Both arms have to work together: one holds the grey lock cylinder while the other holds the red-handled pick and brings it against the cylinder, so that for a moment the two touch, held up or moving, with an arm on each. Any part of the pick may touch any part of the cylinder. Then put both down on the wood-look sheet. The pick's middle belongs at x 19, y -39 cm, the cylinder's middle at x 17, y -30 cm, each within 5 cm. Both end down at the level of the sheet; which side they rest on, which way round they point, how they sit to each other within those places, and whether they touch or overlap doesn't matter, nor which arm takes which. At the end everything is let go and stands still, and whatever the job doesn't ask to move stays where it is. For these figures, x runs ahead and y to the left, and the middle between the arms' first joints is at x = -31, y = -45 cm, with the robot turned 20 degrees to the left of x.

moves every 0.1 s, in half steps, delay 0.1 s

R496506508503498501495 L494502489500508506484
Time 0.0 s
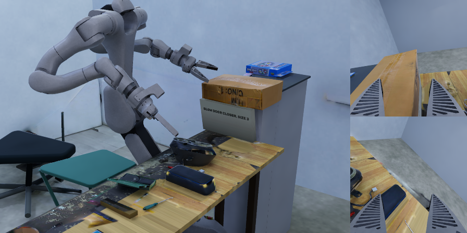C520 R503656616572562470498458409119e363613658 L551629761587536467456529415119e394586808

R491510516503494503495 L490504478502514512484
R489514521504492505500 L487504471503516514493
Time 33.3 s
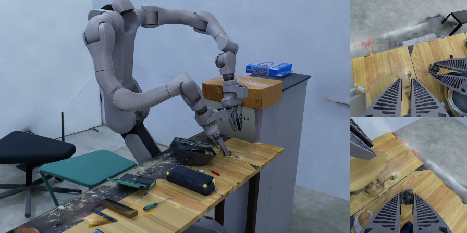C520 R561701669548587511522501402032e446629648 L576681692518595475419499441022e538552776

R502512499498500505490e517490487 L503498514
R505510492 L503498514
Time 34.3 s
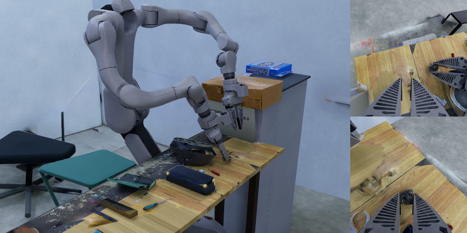C520 R561706668542590508520500402032e452626644 L577680694517595475419499441022e537551778

R501508504499500504490e516488479
R510504486
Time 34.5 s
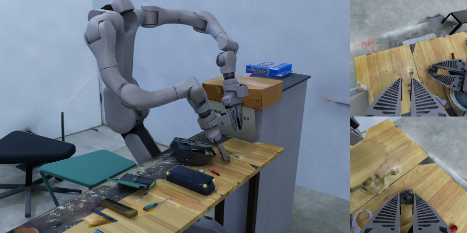C520 R560708670540591509520501402032e453625643 L577680694517595475419499441022e537551778

R507504491496502501490
R501508497
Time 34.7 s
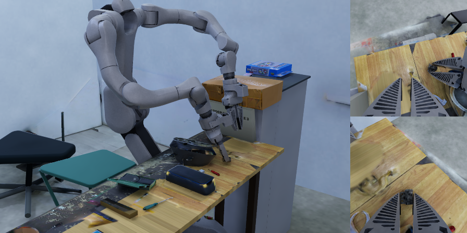C520 R561708669540591508519500402032e454624643 L577681694517595475419499441022e537551778

R501508502499500503490e513488483
R501504502e514486476
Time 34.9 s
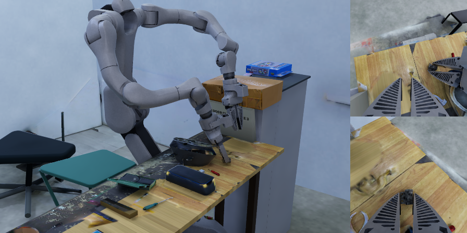C520 R560710671539592509520502402032e455623642 L577681695517595475419499441022e537551778

R510496481
R507498489
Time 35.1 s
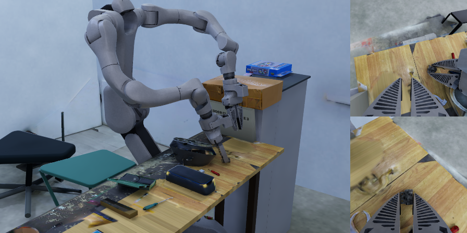C520 R561709669539592508519501402032e456623640 L577681695517595475419499441022e537551778

R503500497
hold
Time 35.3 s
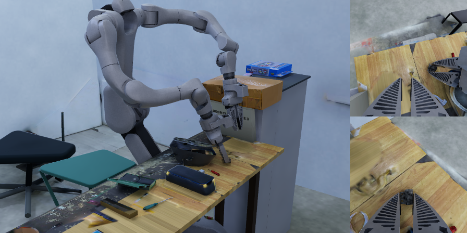C520 R561710669539592508519500402032e456622640 L577681695517595475419499441022e537551778

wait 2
R500500500498500501521
R500500500498500501521
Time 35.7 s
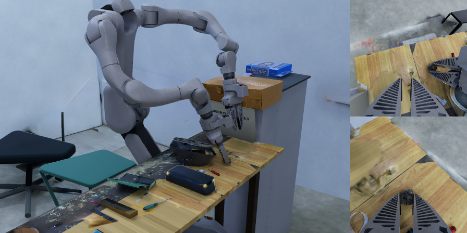C520 R561709669539592507519500402032e456622640 L577681695517595475419499441022e537551778

R498500501500498500519
hold
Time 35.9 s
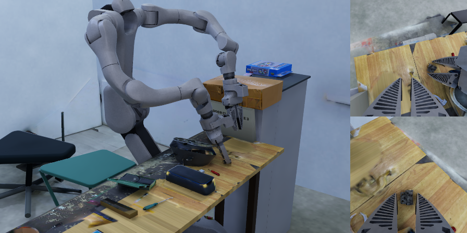C520 R561710669539592508520500402050e456622640 L577681695517595475419499441022e537551778

hold
hold
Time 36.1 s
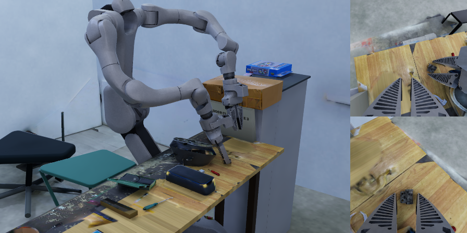C520 R561710669539592508520500402050e456622640 L577681695517595475419499441022e537551778

hold
R496472499502500493500
R491444499503500484500
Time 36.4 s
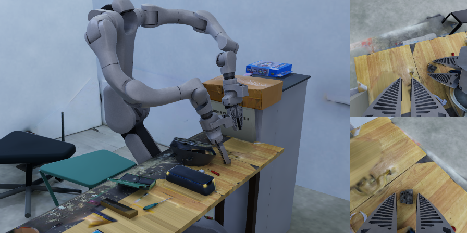C520 R562706669541591508520499402050e454623639 L577681695517595475419499441022e537551778

R476434494503500480500
R468428488504500477500e415506435
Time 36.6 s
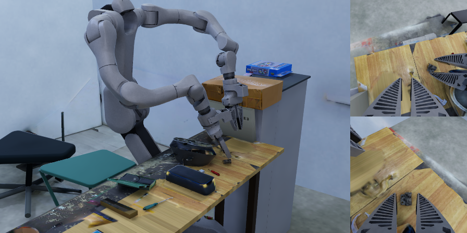C520 R561698668548587509520499402050e448624635 L577681695517595475419499441022e537551778

R467422485507500474500e405496426
R468420478505502473500
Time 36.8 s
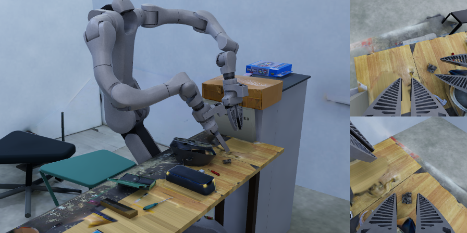C520 R559689667557581511520499402050e440624629 L577681695517595475419499441022e537551778

R474460488503500484500
R482498498
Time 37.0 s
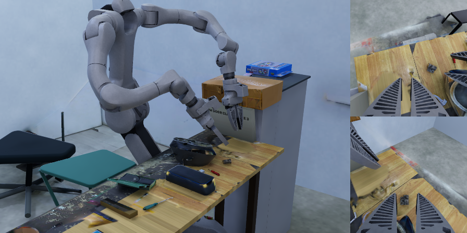C520 R557683666563577512520499402050e434624625 L577681695517595475419499441022e537551778

R493504498
R496502501
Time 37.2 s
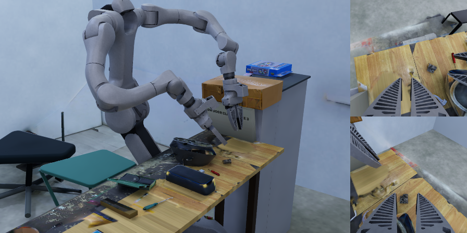C520 R556684665563577512520498402050e432623624 L577681695517595475419499441022e537551778

R497504503
R497504503
hold
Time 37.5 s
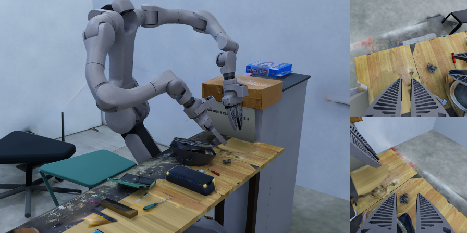C520 R556684666563577512520499402050e432623624 L577681695517595475419499441022e537551778

hold
hold
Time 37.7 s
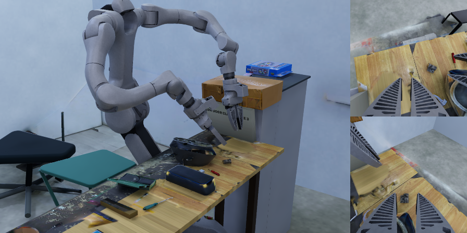C520 R556684666562577512520499402050e432623624 L577681695517595475419499441022e537551778

hold
hold
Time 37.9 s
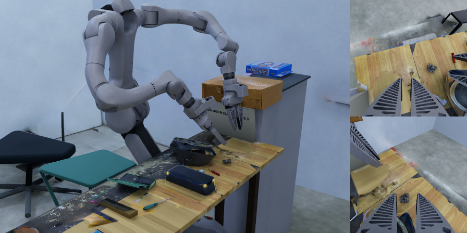C520 R556684666562577512520499402050e431624624 L577681695517595475419499441022e537551778

hold
hold
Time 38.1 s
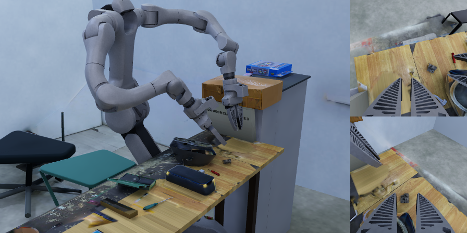C520 R556684666562577512520499402050e431624624 L577681695517595475419499441022e537551778

hold
hold
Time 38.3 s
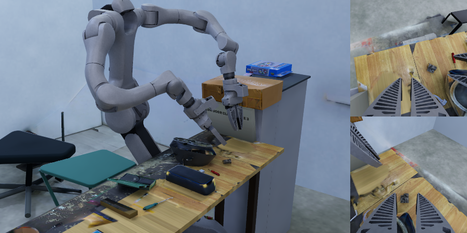C520 R556684666562577512520499402050e431624624 L577681695517595475419499441022e537551778

hold
hold
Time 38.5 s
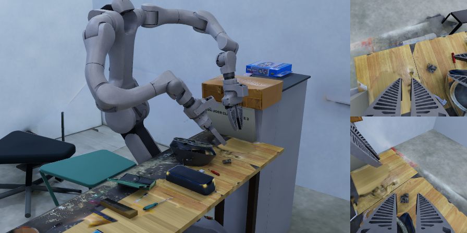C520 R556684666562577512520499402050e431624624 L577681695517595475419499441022e537551778

hold
hold
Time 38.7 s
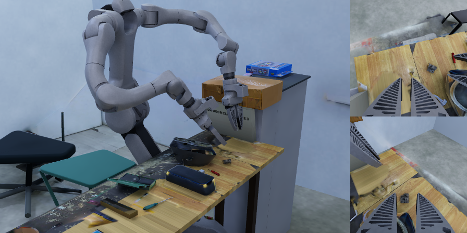C520 R556684666562577512520499402050e431624624 L577681695517595475419499441022e537551778

done
